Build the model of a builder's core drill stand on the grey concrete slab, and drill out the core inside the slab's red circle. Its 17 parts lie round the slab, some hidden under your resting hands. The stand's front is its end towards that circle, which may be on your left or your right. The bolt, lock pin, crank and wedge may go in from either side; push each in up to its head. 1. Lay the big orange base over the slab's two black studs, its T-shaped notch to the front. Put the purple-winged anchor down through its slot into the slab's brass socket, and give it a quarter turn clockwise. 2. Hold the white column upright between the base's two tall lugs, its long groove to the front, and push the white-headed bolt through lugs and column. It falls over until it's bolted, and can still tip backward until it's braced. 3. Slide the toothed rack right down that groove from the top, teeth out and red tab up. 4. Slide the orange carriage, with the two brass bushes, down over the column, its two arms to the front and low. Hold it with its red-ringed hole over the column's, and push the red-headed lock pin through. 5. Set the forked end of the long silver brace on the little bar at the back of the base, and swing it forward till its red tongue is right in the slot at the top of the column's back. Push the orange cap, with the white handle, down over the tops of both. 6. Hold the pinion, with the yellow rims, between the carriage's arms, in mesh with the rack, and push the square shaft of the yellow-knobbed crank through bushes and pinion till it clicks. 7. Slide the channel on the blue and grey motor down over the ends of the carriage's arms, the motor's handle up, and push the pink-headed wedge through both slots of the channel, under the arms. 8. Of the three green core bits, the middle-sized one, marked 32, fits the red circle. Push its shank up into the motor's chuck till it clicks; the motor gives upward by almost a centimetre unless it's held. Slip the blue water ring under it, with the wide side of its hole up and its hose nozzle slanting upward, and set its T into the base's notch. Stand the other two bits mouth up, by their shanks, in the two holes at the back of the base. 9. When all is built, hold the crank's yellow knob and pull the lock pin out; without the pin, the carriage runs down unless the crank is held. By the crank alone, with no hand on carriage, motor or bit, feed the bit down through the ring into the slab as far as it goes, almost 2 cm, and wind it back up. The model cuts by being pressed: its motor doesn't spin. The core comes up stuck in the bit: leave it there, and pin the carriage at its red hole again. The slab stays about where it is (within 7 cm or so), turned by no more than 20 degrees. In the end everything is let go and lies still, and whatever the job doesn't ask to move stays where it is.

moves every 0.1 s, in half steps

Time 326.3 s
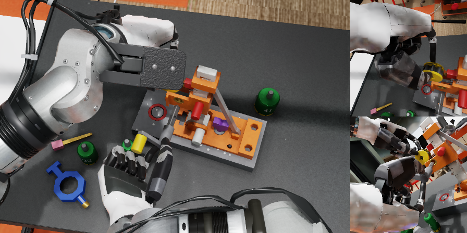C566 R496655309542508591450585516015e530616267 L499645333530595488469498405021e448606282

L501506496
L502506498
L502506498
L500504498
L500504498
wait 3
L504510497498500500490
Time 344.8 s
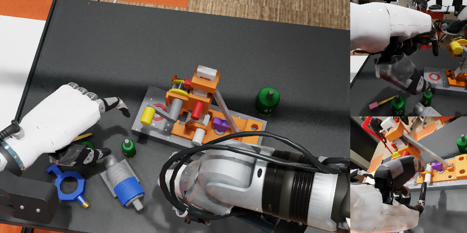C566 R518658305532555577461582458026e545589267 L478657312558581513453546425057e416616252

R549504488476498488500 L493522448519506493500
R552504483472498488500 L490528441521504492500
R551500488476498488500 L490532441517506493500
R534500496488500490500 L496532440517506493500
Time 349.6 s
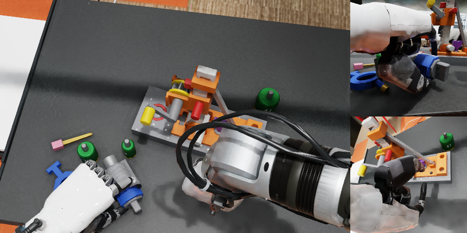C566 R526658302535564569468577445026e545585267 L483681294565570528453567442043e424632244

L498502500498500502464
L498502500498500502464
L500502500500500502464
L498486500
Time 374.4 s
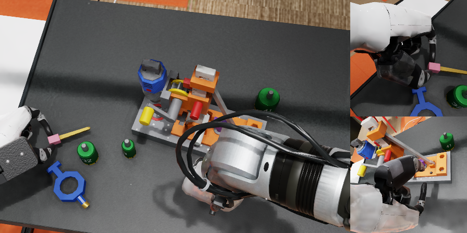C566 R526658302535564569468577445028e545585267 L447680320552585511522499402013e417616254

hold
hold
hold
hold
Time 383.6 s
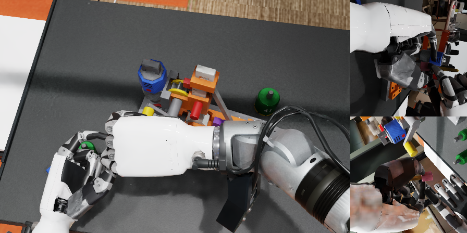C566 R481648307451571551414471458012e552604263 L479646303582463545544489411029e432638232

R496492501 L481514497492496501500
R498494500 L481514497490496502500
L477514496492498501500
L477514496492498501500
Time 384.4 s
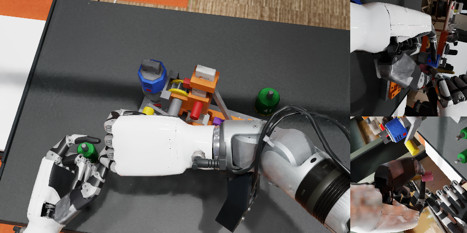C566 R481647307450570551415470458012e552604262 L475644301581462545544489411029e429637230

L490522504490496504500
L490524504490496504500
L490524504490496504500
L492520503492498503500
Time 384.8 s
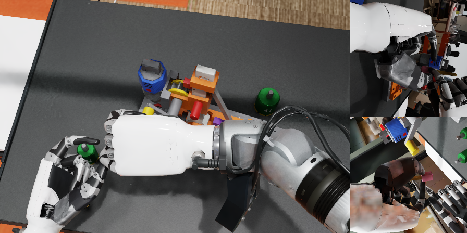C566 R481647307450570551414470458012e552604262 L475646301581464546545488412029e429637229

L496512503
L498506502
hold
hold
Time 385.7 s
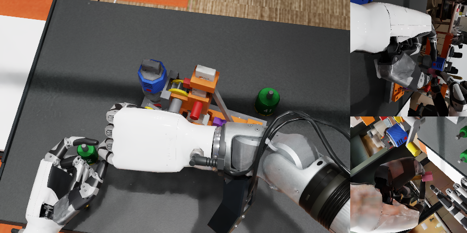C566 R481646308454573551411464471012e553605261 L474647302581465547545486412029e429636229

R498504498469532511493
R498502500469532511493
R498502500469532511493 L496496499493504485500
R500502498469530511493 L493494497487508470500
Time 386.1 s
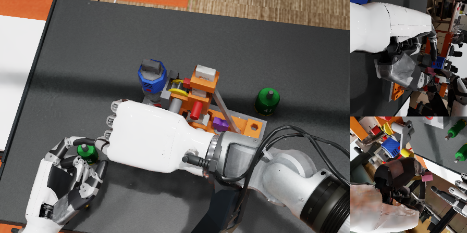C566 R481647308459579545411455496012e555607259 L474647302580463547543483412029e429636229

R500502498469530511493 L491498493479510461500
R500502498467530511493 L494504489477512459500
R498502498467530511493 L496508487477512459500
R500502498467530511493 L498508488477512457500
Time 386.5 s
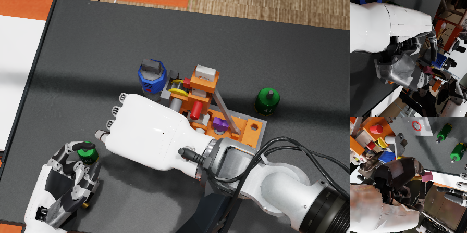C566 R482647308461584537415452521012e555609258 L472647300573451547532463413029e428635229

R498500498479520508493 L498510486477512457500
R497500496490510504493 L498510486477514457500
R497500496 L498510486477514457500
R497502496 L498508488477516457500
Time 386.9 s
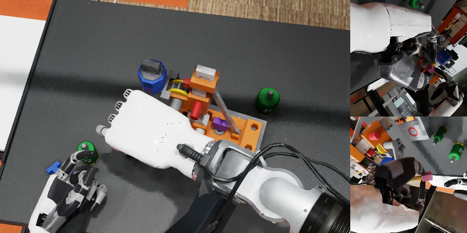C566 R482647308461586534418451530012e556610257 L471649298563440550514446417029e427635228

L505506495485510470500
R497502496 L511502504491506485500
L513500508497502494500
L516500510
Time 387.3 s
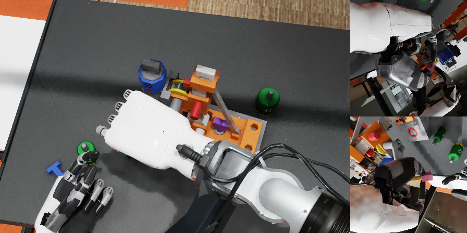C566 R482647308461586534418451530012e556610257 L472649299558437551506441419029e427635228

L513502506497502496500
L511502502
L506502499
L506502497
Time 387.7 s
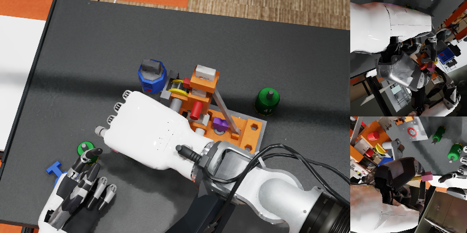C566 R481647308461586534418451530012e556610257 L473649300558436551505440420029e428635229

L506502497
L506500497
L504500497
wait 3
L511500508499502496500
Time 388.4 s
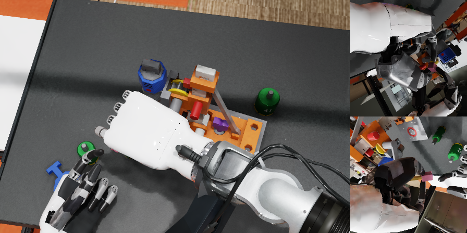C566 R481647308461586534418451530012e556610257 L474649300558436551504440420029e428636229

L521502517499506492500
L519504515499506492500
L512508512
L510504513
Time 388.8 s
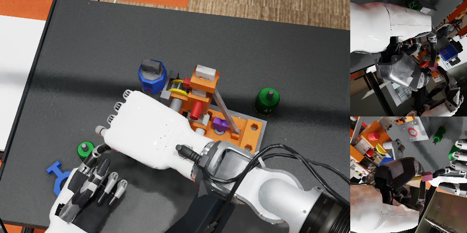C566 R482647308462586534418451531012e556610257 L477649302557434550500440420029e430637231

L508502511
R499502496 L510502509
R497502496 L514500510
L512500512
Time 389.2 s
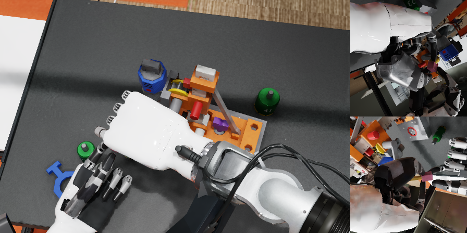C566 R481647307461586534418451529012e556610257 L479649304556434550500440420029e431638233

L511500508
L509500507
L507500503
L504500501
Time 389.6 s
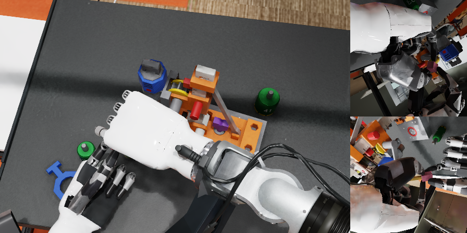C566 R481647308461586534418451530012e555610257 L480649305556434550500439421029e432638234

L504498501500500502485
L505496505500500502485
L505494503500500500476
L504494501502500500484
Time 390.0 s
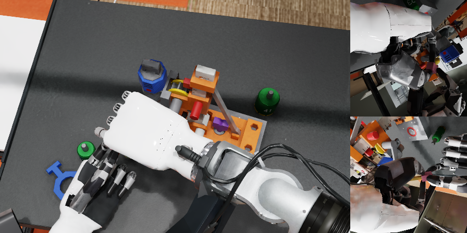C566 R481647307461586534418451530012e555610257 L480649306556435551501438421013e432638234

L504494499502500500494
L502494500502502500494
L504494499502502500494
L504494497
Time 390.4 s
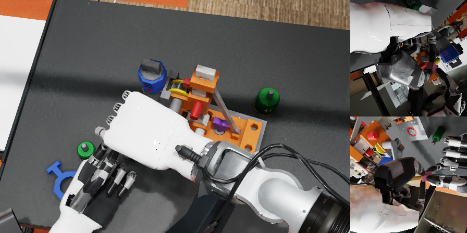C566 R481647308461586534418451530012e555610257 L480649306556435551501438421013e432638234

L502496500
L502496500
L502496498
L502496498
L502496500
L502496500
hold
hold
hold
R502500500500500500514
R502500500500500500511
R500500500500500500506
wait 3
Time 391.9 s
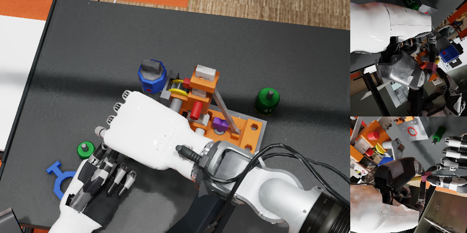C566 R481647308461586534418451530013e556610257 L480649306556435551501438421013e432638234

R502496498500500500519
R504492497500500500519
R503478491500498500512 L496508503
R502466486498496502505 L491512506496494503494
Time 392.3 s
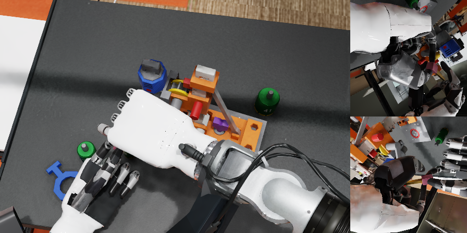C566 R483646308463586535418452531026e556609257 L482647305557433548498441420013e432638234

R501454484 L493512505496494503494
R499454484 L494512503
R496468487 L496508501
R494482489 L498504500
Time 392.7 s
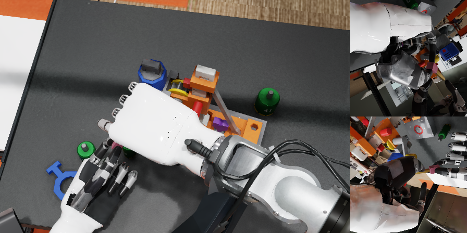C566 R484640307462586534418452531026e558606256 L481648306557434550500440420013e432639234

R494492491
R495494495
R495496495
R495496495
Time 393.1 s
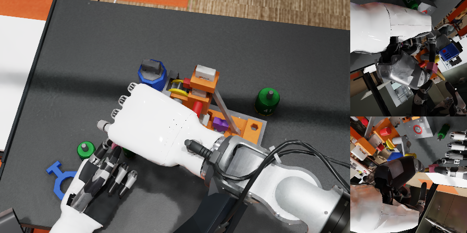C566 R484640306462586534418452531026e559606255 L481648306557434550501440420013e432639234

R495496497
R497498496
hold
hold
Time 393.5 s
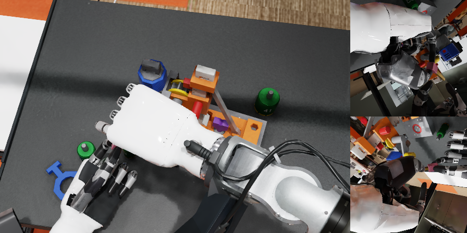C566 R483639306461586533418451530026e559605255 L481648306557434550501440420013e432639234

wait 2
R524500500505498503500 L495504507487494494494
R548500498507496507500 L490506514474488490494
R570514496507496507500 L492508513467488485494
R572528492505494507500 L496508513469490487494
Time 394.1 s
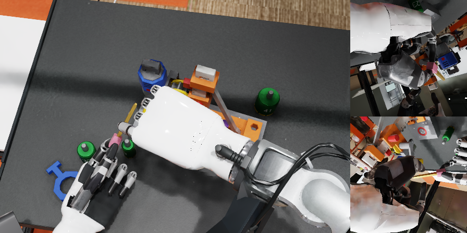C566 R492639306457583536420447527026e562604251 L479650307550440563502428430013e431638232

R561532492503496508500 L499510508476494490494
R561538492501496506500 L501510506476494492494
R568544493501498506500 L501512506476494490494
R574548494 L503510506474494490494
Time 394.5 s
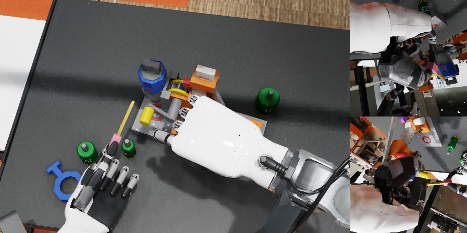C566 R502644305452579537422441524026e565604247 L479653308543448574501418442013e431638231

R578552493499500504500 L505512505474496490494e510504484
R580552493499500504500 L509512503474496490494e513506482
R580554491498502502500 L507510505476496492494
R579554489498504502500 L516508501477500494494
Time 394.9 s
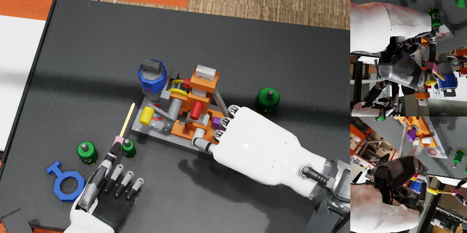C566 R514650305449576539425438523026e565606246 L480656309538460583499410457013e433639229

R581554487498506502500 L520512499474500492494
R581554487498506500500 L524512498474500492494
R557540487 L518504499485500494494
R533528489495502497500 L527508493479502493494e523510490
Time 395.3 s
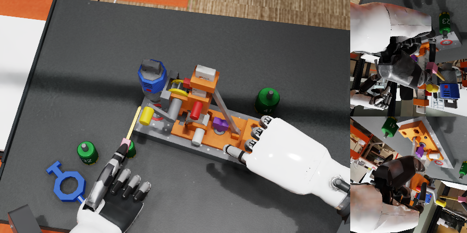C566 R524655304448574542427436523026e563609247 L482659309536471589496405470013e435640230

R514518489 L535514488472502490494e533514489
R511518490495502497500 L531508493478502491494
R509516490495502497500 L529504493485502494494
R507516491 L527504493487500496494
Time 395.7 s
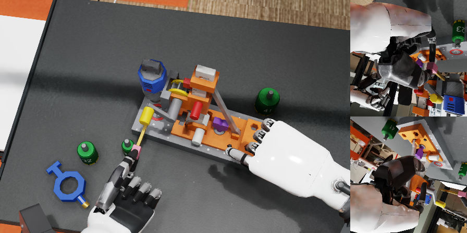C566 R525656304448575541427436524026e563610246 L487663307534483592492402484013e439641228

R507512495 L529502491487498494494
R506508497 L527500491489500496494
R504504499 L521498492493500497494
L518494501e521506494
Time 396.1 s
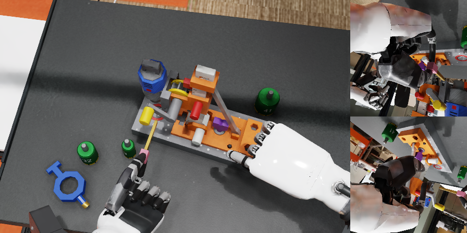C566 R526658303449576540426437525026e563610246 L489664306532489594490401492013e442643228

L518492509e522506498
L516492513502502500494
L511498514
L511496508
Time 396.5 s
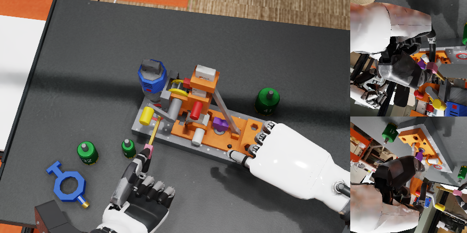C566 R526658303449576541426437525027e563610246 L491664308531489594490401492013e445643229

L509494505
L510494498
L510492498
L510492498
L510492498
L510492498
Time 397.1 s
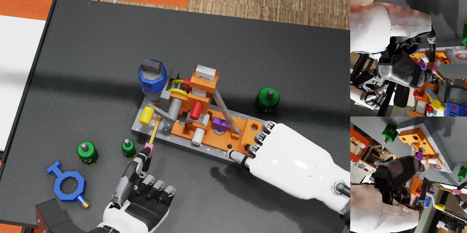C566 R526658303449576540426437525027e563610246 L491664308532489594490401492013e445644229

L508494499
L504496501
hold
hold
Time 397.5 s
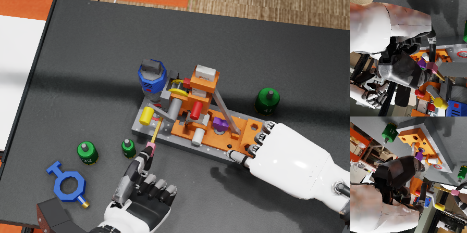C566 R526658303449576540426437525027e563610246 L492663309532488594490401491013e446644230

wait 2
L504498499498502502494
L508498499499504506494
L506498501499504506494
L501498506
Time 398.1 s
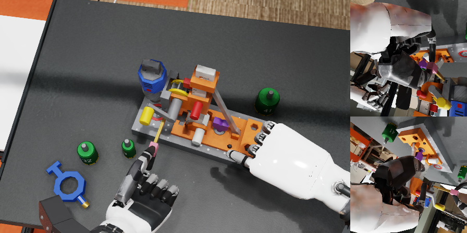C566 R526658303449576540426437525027e563610246 L493663309534489593492401492013e446644230

L501498508
L500500510
L500504512
L500506512e514502502
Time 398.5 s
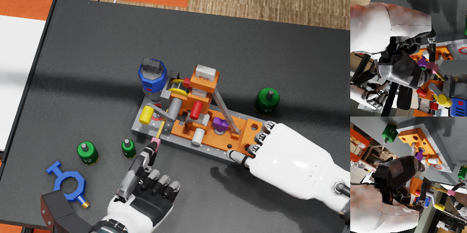C566 R526658303449576540426437525027e563610246 L494662310535489593492401491013e446644232

L502506512e516502499
L502504512
L497504509
L497504505
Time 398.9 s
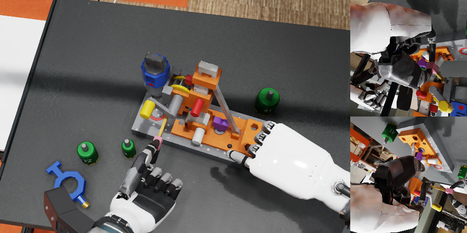C566 R526658303449576540426437525027e563610246 L494663311535490593492401492013e448644232

L497500505
L497498505
L497500505
L497498505
L497498505
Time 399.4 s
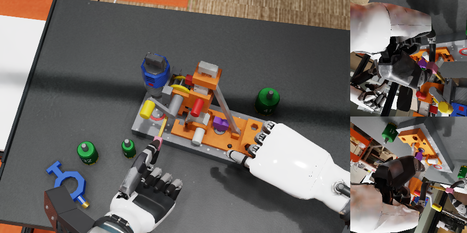C566 R526658303449576540426437525027e563610246 L494663311536490593493401493013e448644232

L499498504
L499498504
L499496504
L498496502
